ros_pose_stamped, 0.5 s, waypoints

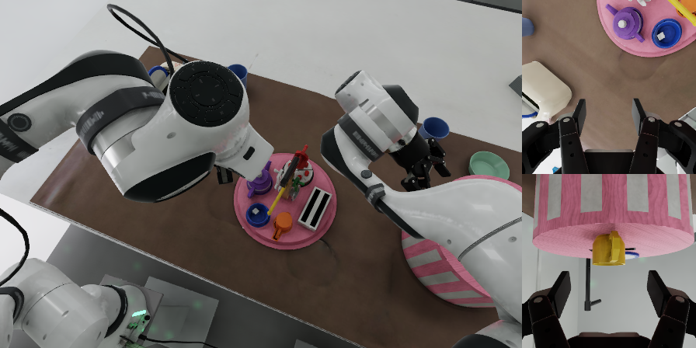R 546 -303 242, -19 -83 -52, 98 -22 0, 76. L 401 188 327, 27 22 -94, -79 -50 -35, 56. Camera 151 -4 859, 40 16 -90, 36 -93 -1
right_pose: {position: {x: 0.5460, y: -0.3025, z: 0.2419}, orientation: {x: 0.682, y: 0.544, z: -0.380, w: 0.307}}
right_gripper: {position: 0.0762}
left_pose: {position: {x: 0.4012, y: 0.1884, z: 0.3274}, orientation: {x: -0.863, y: 0.473, z: -0.068, w: 0.163}}
left_gripper: {position: 0.0558}

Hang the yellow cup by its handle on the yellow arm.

right_pose: {position: {x: 0.5389, y: -0.3314, z: 0.2424}, orientation: {x: 0.680, y: 0.541, z: -0.386, w: 0.310}}
right_gripper: {position: 0.0763}
left_pose: {position: {x: 0.4064, y: 0.2555, z: 0.3406}, orientation: {x: -0.949, y: 0.298, z: -0.084, w: 0.056}}
left_gripper: {position: 0.0555}
